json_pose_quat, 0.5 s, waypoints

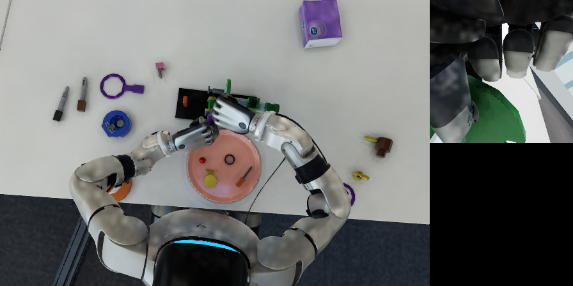R 320 -13 124, 66 11 -74, 7 -99 -9, 13, tips -10 -85 122, -12 -110 122, -1 -82 78, 13 -84 73, 29 -88 66. L 288 27 32, 59 -38 -71, -5 -90 43, 14, tips 22 78 130, 19 104 130, 20 80 83, 32 82 74, 44 86 63. Camera 132 -11 899, 12 2 -99, 13 -99 0
{"right": {"position": [0.320, -0.013, 0.124], "rotation": [0.053, -0.932, -0.017, -0.357], "gripper": 0.013, "thumb": [-0.010, -0.085, 0.122], "index": [-0.012, -0.110, 0.122], "middle": [-0.001, -0.082, 0.078], "ring": [0.013, -0.084, 0.073], "little": [0.029, -0.088, 0.066]}, "left": {"position": [0.288, 0.027, 0.032], "rotation": [0.219, 0.924, 0.048, 0.310], "gripper": 0.014, "thumb": [0.022, 0.078, 0.130], "index": [0.019, 0.104, 0.130], "middle": [0.020, 0.080, 0.083], "ring": [0.032, 0.082, 0.074], "little": [0.044, 0.086, 0.063]}}

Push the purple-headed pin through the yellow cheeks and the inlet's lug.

{"right": {"position": [0.323, -0.012, 0.128], "rotation": [0.057, -0.930, -0.009, -0.363], "gripper": 0.017}, "left": {"gripper": 0.000}}
